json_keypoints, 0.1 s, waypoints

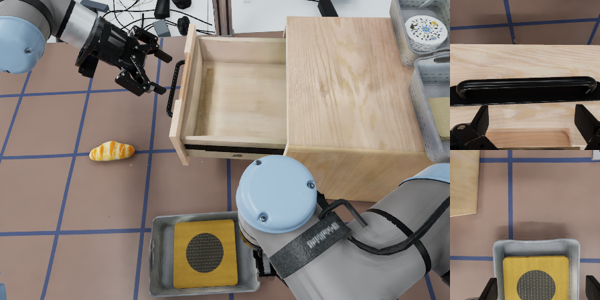R 253 -64 228, -1 0 -100, -100 -4 1, 88. L 607 123 288, -7 -71 -70, 100 -9 0, 88. Camera 175 -26 807, 42 4 -91, -2 -100 -5
{"right": {"points": [253.7, -63.7, 347.6, 307.2, -61.6, 227.4, 198.9, -66.1, 227.9]}, "left": {"points": [614.4, 207.8, 372.5, 660.4, 118.0, 288.0, 552.7, 128.1, 287.8]}}

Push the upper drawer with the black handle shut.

{"right": {"points": [253.7, -64.8, 348.6, 307.4, -61.7, 228.4, 199.1, -66.3, 228.8]}, "left": {"points": [614.2, 200.1, 373.1, 659.9, 111.1, 287.4, 551.8, 121.9, 287.5]}}
